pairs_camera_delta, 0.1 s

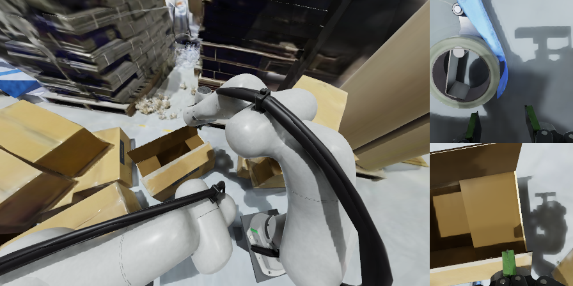R -110 -109 890, -17 45 88, 81 -45 38, 0. L 5 530 925, -10 57 82, 89 -32 33, 53. Camera 1163, 9 -56 -82

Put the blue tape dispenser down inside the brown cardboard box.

R: position x=+0 y=+0 z=+0 | L: position x=+2 y=+2 z=+6 rotation rx=+0.1 ry=+0.0 rz=+0.0 grip=-1
